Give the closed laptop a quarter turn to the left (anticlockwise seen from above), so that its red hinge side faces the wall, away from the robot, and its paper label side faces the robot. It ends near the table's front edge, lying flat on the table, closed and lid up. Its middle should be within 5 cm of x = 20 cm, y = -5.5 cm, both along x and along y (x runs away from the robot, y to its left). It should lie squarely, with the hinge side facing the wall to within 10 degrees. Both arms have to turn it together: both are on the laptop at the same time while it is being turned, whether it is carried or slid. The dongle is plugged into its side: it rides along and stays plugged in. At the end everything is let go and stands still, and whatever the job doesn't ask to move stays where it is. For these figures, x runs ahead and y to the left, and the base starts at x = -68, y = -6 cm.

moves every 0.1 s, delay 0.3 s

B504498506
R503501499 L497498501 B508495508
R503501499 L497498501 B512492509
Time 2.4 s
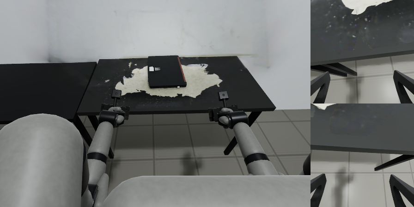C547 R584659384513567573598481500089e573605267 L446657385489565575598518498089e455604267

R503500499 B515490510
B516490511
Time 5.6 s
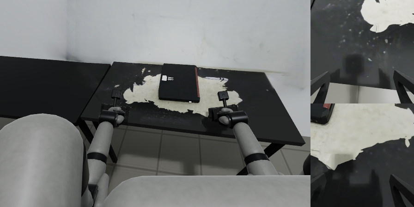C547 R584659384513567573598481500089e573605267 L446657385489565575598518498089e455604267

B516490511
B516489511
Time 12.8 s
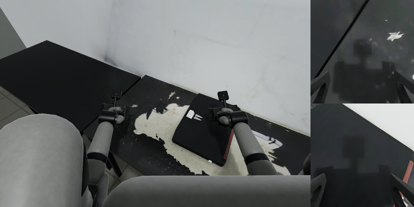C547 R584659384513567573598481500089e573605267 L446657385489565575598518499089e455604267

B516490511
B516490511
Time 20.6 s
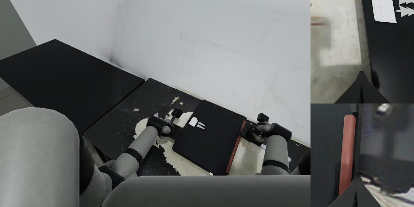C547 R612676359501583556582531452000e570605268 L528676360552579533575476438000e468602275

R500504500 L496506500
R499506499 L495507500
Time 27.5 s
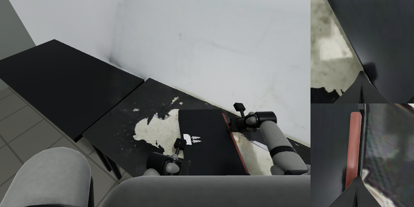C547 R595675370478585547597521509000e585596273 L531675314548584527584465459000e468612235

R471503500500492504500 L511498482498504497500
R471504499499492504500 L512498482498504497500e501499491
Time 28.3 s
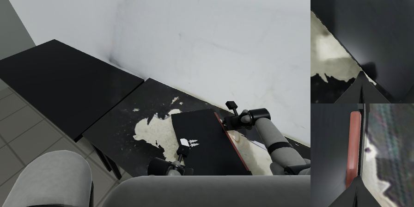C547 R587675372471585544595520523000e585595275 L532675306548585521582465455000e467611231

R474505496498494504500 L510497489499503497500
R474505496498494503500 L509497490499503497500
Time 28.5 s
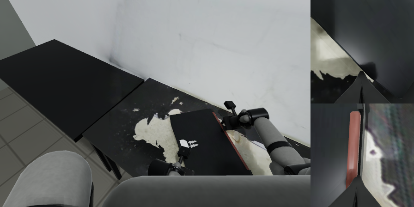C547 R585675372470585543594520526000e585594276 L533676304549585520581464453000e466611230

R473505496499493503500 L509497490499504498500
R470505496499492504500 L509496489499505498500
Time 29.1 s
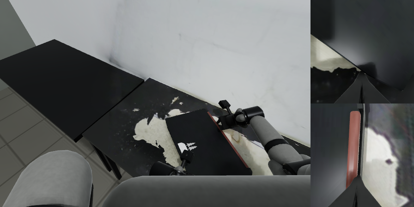C547 R580675373467585540592520535000e585593277 L534676300549585516578464449000e464610230

R471505495498493504500 L508496492499504498500
R470505494499493504500 L508497492500504498500
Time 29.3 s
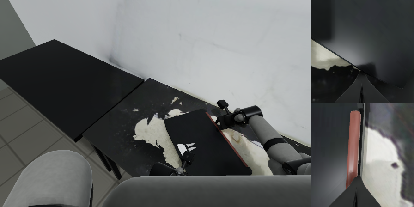C547 R578675373465585539591520537000e585593278 L534676298550585515577464448000e463610230

R470506494499493504500 L508497493500505498500
R470507493498493504500 L508497492499505498500
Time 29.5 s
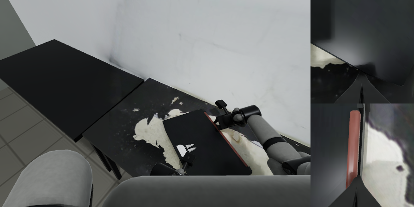C547 R576675373464586537589520540000e585593278 L535676297550586513576464446000e463610230

R469506493498493504500 L507496493500504498500
R473505493498494504500 L506496497500503498500
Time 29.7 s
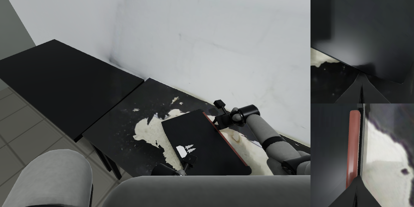C547 R575675373464586536588520542000e585592279 L535676295550586512575464445000e462610230

R472505493498494505500 L506497496500503498500
R471505493498494504500 L506496497500504498500
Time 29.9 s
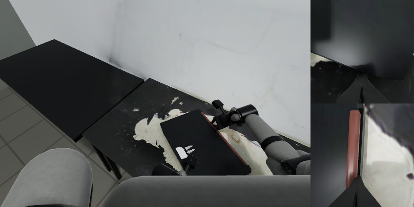C547 R573675373463586535587520545000e585592279 L536675294550586510573464443000e461610231

R470506493498493504500 L507496496500504498500
R468506493498493504500 L507497496500504498500
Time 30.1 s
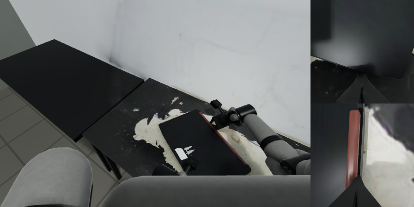C547 R571675373462586534586520547000e584592279 L536675293550586509572464441000e461610231

R469505493498493504500 L506497496501504499500
R469505492498493504500 L506496497501505499500
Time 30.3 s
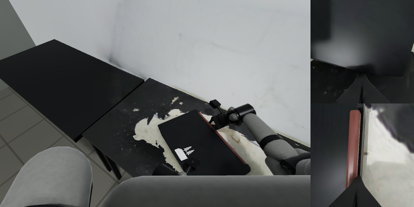C547 R570675373461586533585520549000e584592280 L536675292550586507571464440000e460609232

R472505492498494504500 L505496499501504499500
R473506492498494504500 L505496500501503498500
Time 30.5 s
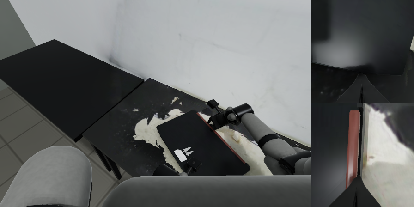C547 R568675373460586532583520551000e584591280 L537675291550586506569464438000e459609233

R473506492498494504500 L505497499501504499500
R470505492498493504500 L505497498501505499500
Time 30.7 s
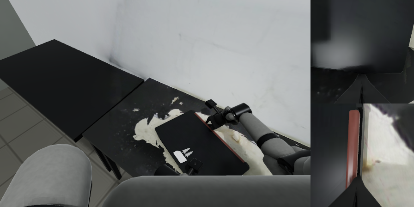C547 R565675373459586531582520554000e583591281 L537675290550586504568464436000e459609234

R468505491498493504500 L505497498501505498500
R468505491498493504500 L504497499501504499500
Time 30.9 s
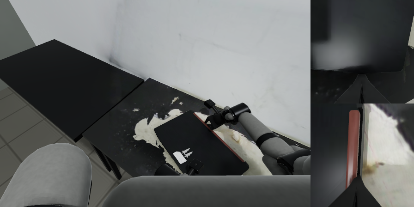C547 R564675373458586530581520555000e583591281 L537675289550586503566464434000e458609235

R471505491498493504500 L505497500501504499500
R473505491497494504500 L505497501501504499500
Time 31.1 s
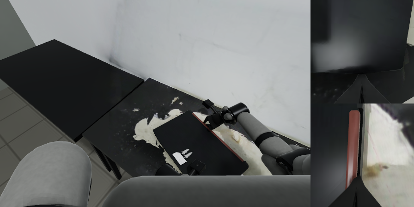C547 R562675373457586529579520558000e583591282 L538675288550587502564464432000e457609236

R473505491497494503500 L504496501501504499500
R472505491498494503500 L504496501501504499500
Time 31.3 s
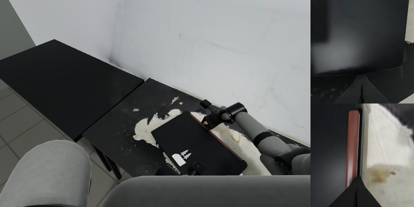C547 R560675373456586527577520560000e582591282 L538675287550587500562464430000e456608237

R470505491498493504500 L504496501501505499500
R472505491498493504500 L504497501502505499500
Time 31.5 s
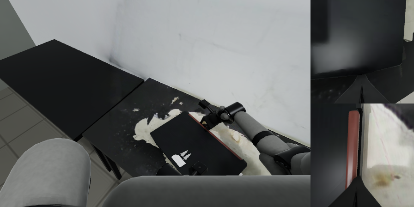C547 R558675373456586526576520562000e582590283 L539675287550587498560464429000e456608238

R472504491498493503500 L503497502502504499500
R471504490498494503500 L503497501502504499500
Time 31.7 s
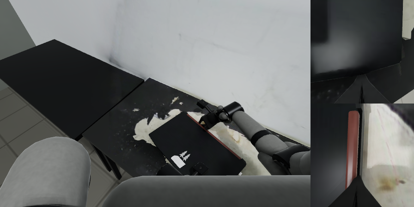C547 R556675372455586525574521564000e581590284 L539675286550587497558464427000e455608240

R471504491498494504500 L503497502502505499500
R473504491498494504500 L503497503502505499500
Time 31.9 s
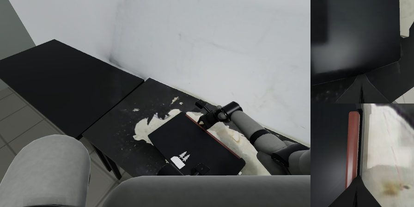C547 R554676372454586523572521566000e581590284 L539675285549587495555464425000e455608241

R473504491498493503500 L503497504502505499500
R472503491498493503500 L503497504502505499500
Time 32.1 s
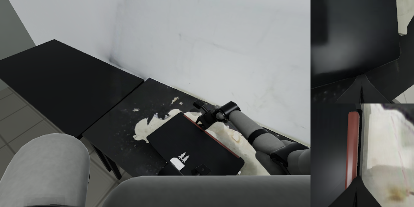C547 R552676372454586522571521568000e580590285 L540675284549587494553465423000e454607242

R471503490498493503500 L503497504502505499500
R472503490498493504500 L503497504502504500500
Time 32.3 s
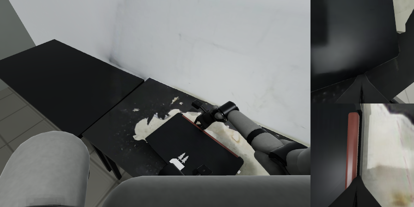C547 R550676372453586521569521569000e579590285 L540675284549587492550465421000e453607244

R473503491498494504500 L502497505503504500500
R475503492498494503500 L502497505503505499500
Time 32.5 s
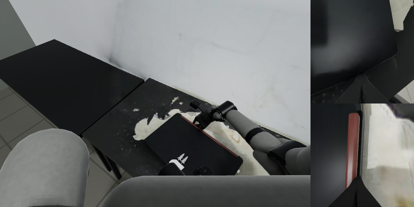C547 R548676372452586520567521571000e579589286 L540675283548587490547465419000e453606246

R476503491498494503500 L503497505502504499500
R474503491498494503500 L502497505502503499500
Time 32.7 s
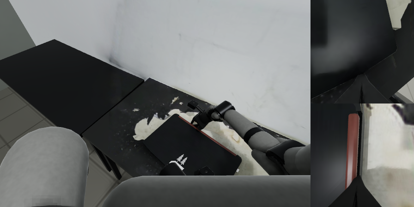C547 R545676371451585518565521573000e578589286 L540675283548587489545465417000e452606248

R473503490498494503500 L502498505503504500500
R474503490499494503500 L502498505503505500500
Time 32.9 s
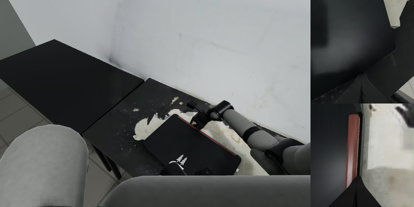C547 R544676371451586517563521574000e577589287 L540675283547587488542466416000e452605249

R474502490499494503500 L503497506502505499500
R476503490498494503500 L503497507502504499500
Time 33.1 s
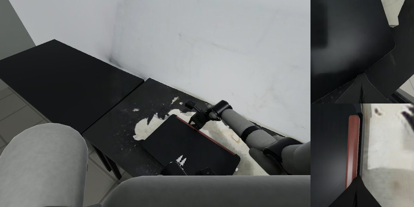C547 R542676371451586516562522576000e577589287 L540675282547588487540466415000e452605251

R478504490498495502500 L503497507503503499500
R476502491498495503500 L503497507503503499500
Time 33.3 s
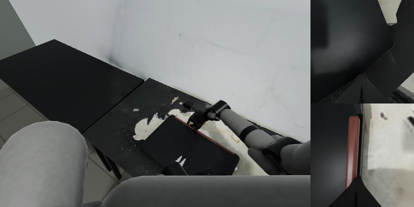C547 R540675371450585515560521577000e576589288 L540675282546588486537467413000e451604252

R477503490498495503500 L503497507503503499500
R477503490498494503500 L502497508503504499500
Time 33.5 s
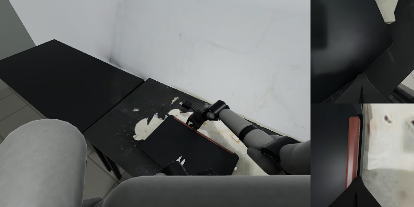C547 R539675371450585514558521579000e576589288 L540674282545588484534467412000e451604254

R478503490498495503500 L503497508503503499500
R482503491498496502500 L503498508
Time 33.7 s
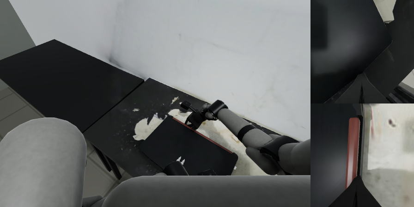C547 R537675371450585513557521579000e575588288 L540674282545588484532467411000e451603255

R484503491498497502500 L503498507
R486503491498498502500 L503497507
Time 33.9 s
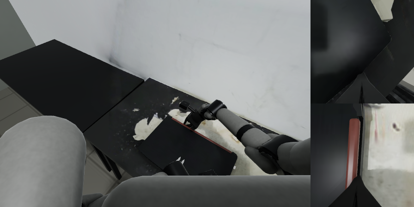C547 R536675371449585512555522581000e574588289 L540674282544588483529468410000e450603256

R485503491498498503500 L503497507
R486504491498498503500 L503497507
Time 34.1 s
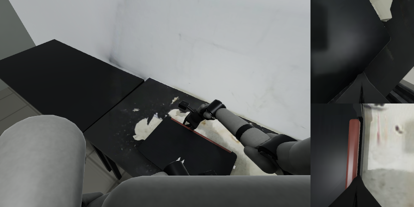C547 R535675370449585512555522581000e574588289 L540674281544588483529468410000e450603257

R486504491498498502500 L503498507
R486503491498498503500 L503498507
R485503491498498503500 L503498507
R495502496499499501500 L501498502501500499500
R504501501500500499500 L498498498499500500500
R506497505 L495494494
R507493508 L493490492
R505478510501500500540 L491481491500500500540
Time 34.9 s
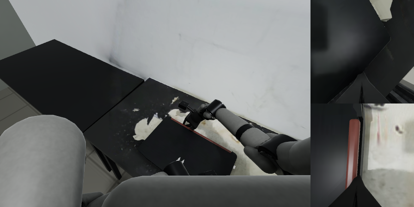C547 R535675370449585512555522581000e574588289 L540674281544588483529468410000e450602257

R504466511501500500540 L491473491500500501540
R502458507501499500540 L496462494500500500540
